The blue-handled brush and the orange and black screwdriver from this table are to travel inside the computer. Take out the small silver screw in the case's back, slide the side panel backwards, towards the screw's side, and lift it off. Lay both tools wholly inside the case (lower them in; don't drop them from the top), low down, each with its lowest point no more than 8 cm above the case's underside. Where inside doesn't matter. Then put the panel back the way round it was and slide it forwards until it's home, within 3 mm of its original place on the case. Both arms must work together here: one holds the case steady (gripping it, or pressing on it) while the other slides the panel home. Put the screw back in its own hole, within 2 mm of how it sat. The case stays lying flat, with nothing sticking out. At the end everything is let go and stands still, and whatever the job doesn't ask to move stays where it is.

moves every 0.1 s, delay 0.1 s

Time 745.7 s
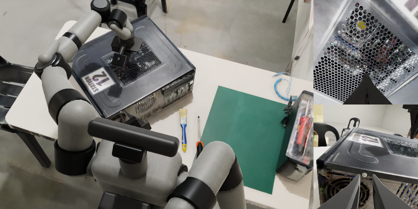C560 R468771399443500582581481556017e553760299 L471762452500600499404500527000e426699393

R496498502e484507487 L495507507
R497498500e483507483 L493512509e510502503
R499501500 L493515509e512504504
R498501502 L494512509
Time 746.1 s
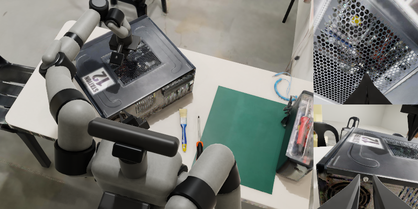C560 R467771399443501582581481556017e549762295 L468765456499600500404499527000e429700394

R499499505e488504493 L499508507
R499500504e486505492 L500510503500500499500
L500512499
L500510498
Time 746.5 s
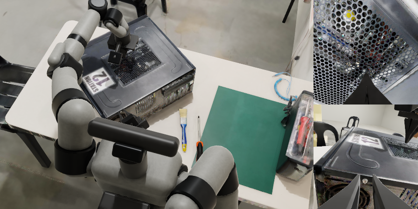C560 R466771401444501583581481556017e546764293 L467768459500600501404500526000e432703395

L502505499e502498500
Re492502494 L502505499e502496500
Re492502494 L502504499
L501503499
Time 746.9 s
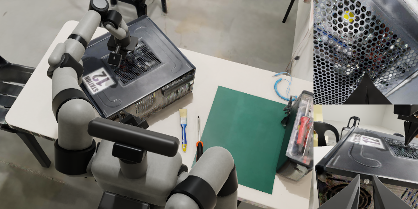C560 R466771400443501582581481556017e544764292 L467769459500600501404500527000e432703395

L501503499
L501503499
L501503499
L500503499
L501503499
L501503499
L501503499
L501503499
L500503498
L500503498
L500504498
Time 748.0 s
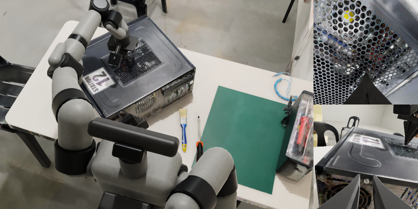C560 R466771400443502582581481556017e544764291 L467769459500600501404500528000e433703395

L500504499
L500504498
R500501501 L500503498
R499502501 L500503499
R499502501500500500483 L499504499
R500501501501500500483 L501503498
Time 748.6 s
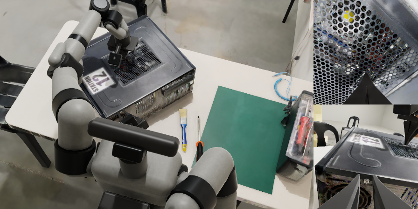C560 R466771401443501582581481556011e543764291 L467769459500600501404500527000e433703395

R499501500500500500494 L501504498
R499502501500501500495 L499504499
R499501501500501500495 L500503498
L501503498
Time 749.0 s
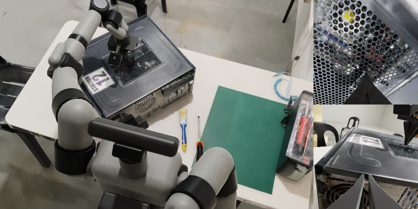C560 R466771401444501583581481556005e543764292 L467769459500600501404500527000e433703395

R499500500510500486495 L500503498
R499500499520500471495 L499503498
R499502499523499465495e510497508 L499504498
R499502499524499465495e507498506 L499504498
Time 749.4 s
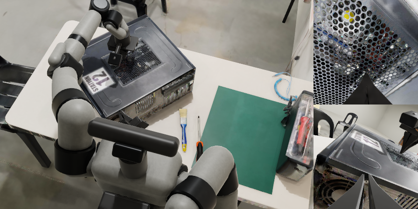C560 R466771400444501583572450549005e545764294 L467769459500600501404500527000e432703395

R499502498523500465495 L499504498
R500502499523500465495 L499504498
R500502499524500465495 L499504498
R500502499524500465495e509496509 L500504498
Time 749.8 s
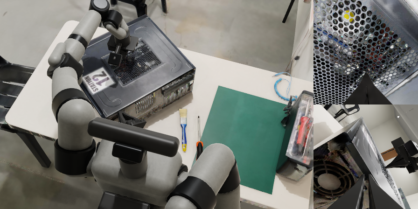C560 R465771400445501583533409523005e549762297 L467769459500600501404500527000e432703395

R501502499513499480495e504498503 L500503498
R500502500503499495495 L500503498
R500502500 L499503498
L500503498
